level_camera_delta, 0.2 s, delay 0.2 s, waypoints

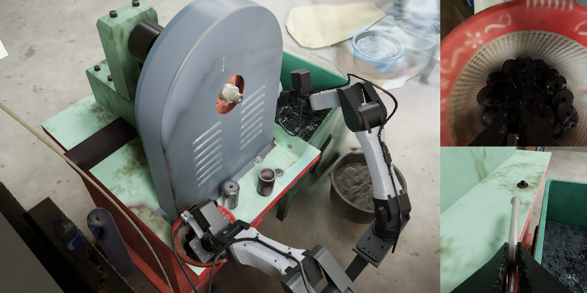R 144 960 1006, -85 40 35, 39 3 92, 12. L -52 941 430, -34 86 37, 74 0 68, 11. Camera 1006, 0 78 63, 100 0 0

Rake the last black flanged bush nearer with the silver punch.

R460490520500500499488 L500500500500500500518
